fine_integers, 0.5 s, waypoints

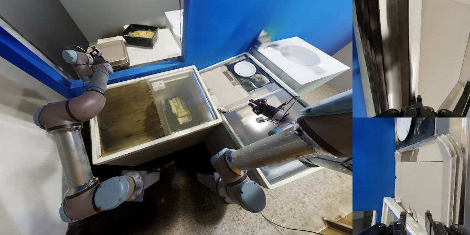R 555 -538 125, 82 41 -39, -32 -24 -92, 30. L 952 673 188, 77 -12 -62, 63 26 73, 3. Camera 99 15 749, 46 2 -89, 2 -100 -1
55517,-53764,12535,-17815,10182,-7548,3011,95225,67253,18767,14501,17923,5583,299

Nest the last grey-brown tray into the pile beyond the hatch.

55520,-53763,12529,-17819,10176,-7555,3021,95224,67253,17698,14510,17942,5578,0
